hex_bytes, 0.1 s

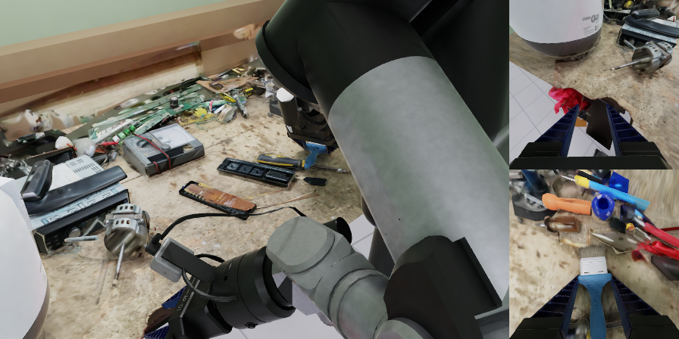R 152 624 953, 21 81 55, 93 1 -37, 58. L -143 577 422, -78 59 22, 28 1 96, 55. Camera 637, 0 59 81, 100 0 0

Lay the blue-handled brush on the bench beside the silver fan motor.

8008008007FE80480AD64800800800800800800747
